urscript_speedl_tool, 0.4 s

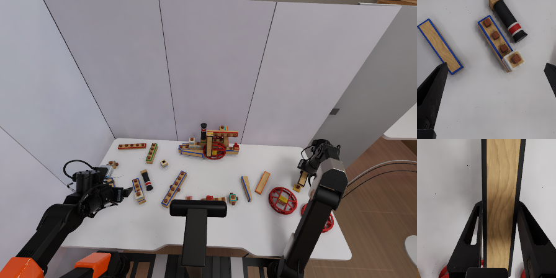R 524 747 490, 15 96 23, 81 1 -58, 31. L -331 633 334, 3 72 69, 100 1 -5, 97. Camera 808, 3 72 70, 100 -4 0

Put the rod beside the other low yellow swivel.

speedl(in_tool([-0.010, -0.001, 0.022, 0.01, -0.01, 0.02]), a=5) # right
rq_move(254) # right
speedl(in_tool([0.000, 0.000, 0.000, 0.00, 0.00, 0.00]), a=5) # left
rq_move(0) # left
